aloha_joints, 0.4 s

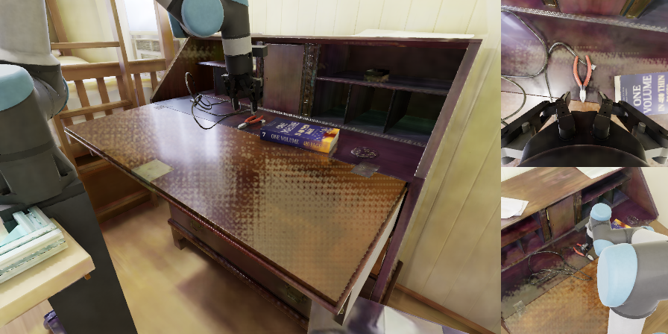R joints -209 -79 120 -140 -84 -38, 523 -110 66, 17 3 -98, 16 -99 0, 56. Camera -31 -644 271, 65 60 -47, 68 -74 0
[-3.655, -1.375, 2.102, -2.438, -1.459, -0.662, 0.66]

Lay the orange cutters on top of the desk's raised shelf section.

[-3.653, -1.294, 2.148, -2.558, -1.458, -0.683, 0.42]
